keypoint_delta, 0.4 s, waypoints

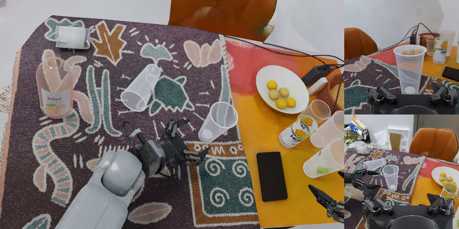R 497 590 215, -32 59 74, 92 -1 40, 89. L 285 775 379, 75 31 58, 61 0 -79, 89. Camera 865, 23 85 47, 97 -26 0

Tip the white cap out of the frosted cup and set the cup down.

L553519542497498504504499496
